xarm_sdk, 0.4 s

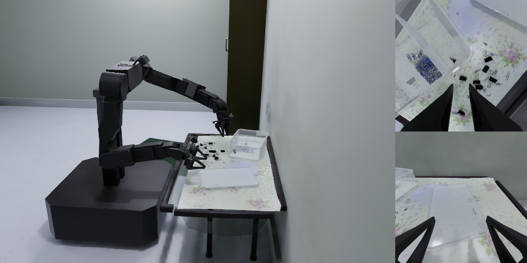R 438 -217 105, 93 1 -37, 2 -100 1, 99. L 522 163 111, 22 -29 -93, -78 -63 1, 30. Camera 598 -1754 828, -12 93 -34, 99 12 0
right.set_servo_cartesian([438.1, -216.9, 104.7, 178.7, -68.3, 2.3])
right.set_gripper_position(843)
left.set_servo_cartesian([522.3, 163.4, 111.4, 179.5, -21.2, -51.0])
left.set_gripper_position(258)

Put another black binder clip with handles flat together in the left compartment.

right.set_servo_cartesian([437.4, -217.5, 101.9, 178.8, -68.3, 2.3])
left.set_servo_cartesian([507.6, 182.7, 68.8, 179.6, -24.1, -59.7])
left.set_gripper_position(265)
